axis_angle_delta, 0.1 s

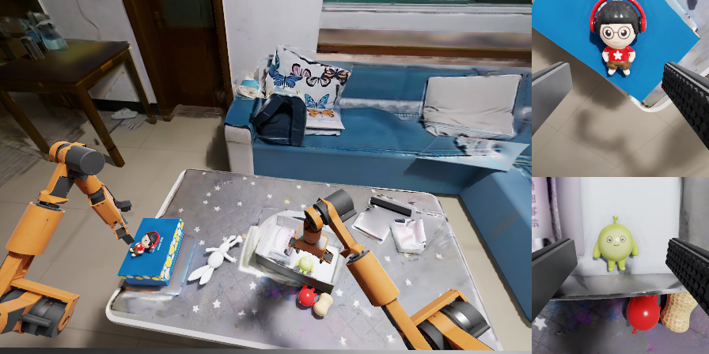R 461 -131 110, 24 -11 -97, -44 -90 -1, 69. L 487 440 204, 2 -2 -100, -82 -58 0, 71. Base. Camera 58 1 879, 71 1 -71, 1 -100 -1

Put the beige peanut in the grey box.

right position: -4.5 -1.1 1.6; rotation: -0.03 -0.01 -1.00 6.8; gripper: 6.3
left position: 0.0 0.0 0.0; gripper: 7.3
base: 0.0 0.0 0.0
